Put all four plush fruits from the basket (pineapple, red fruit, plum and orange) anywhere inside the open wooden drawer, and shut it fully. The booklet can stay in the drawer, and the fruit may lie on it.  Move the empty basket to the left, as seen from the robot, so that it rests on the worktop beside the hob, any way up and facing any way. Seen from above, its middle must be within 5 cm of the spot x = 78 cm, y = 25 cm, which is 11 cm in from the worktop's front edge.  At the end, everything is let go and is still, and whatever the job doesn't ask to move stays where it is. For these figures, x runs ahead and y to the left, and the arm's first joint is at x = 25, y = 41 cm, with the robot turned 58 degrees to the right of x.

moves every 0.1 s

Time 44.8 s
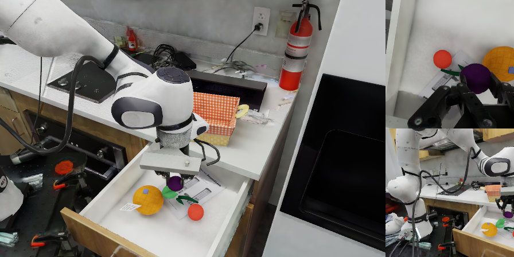C538 R486662391499600501401498515038e390529385

R499535478
R498541477
R499534481
R499537484
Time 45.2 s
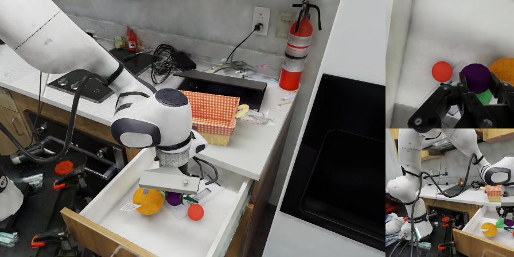C538 R485672387499600502401498515038e395532383

R500540486498498499490
R500544487498498499490
R500537488498498499490
R501535490498497499490
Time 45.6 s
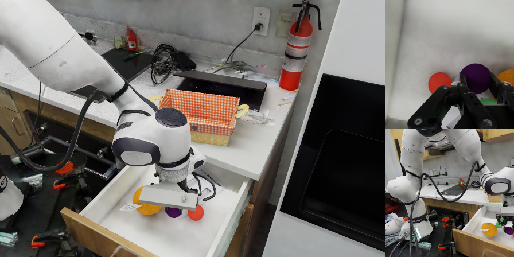C538 R484683385498600502401498516038e401537381

R502530491497497499490
R504526493497497498490
R505523493497498498490
R505520494498498498490
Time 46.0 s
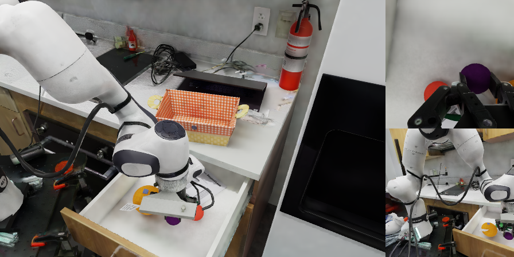C538 R483690384499600502401498515038e405540380

R505517495498498499490
R505514495497498499490
R505513494497498499490
R505512494497498499490
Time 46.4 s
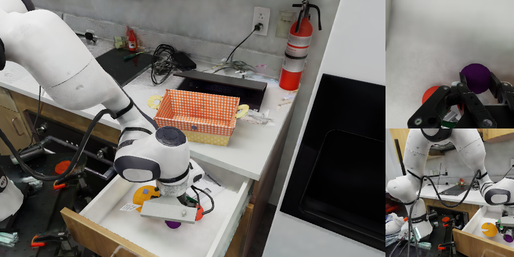C538 R483695384499600502401498514038e408543380

R504509495497499499490
R504508495497499498523
R504508496497499498523
R504506496497499499523
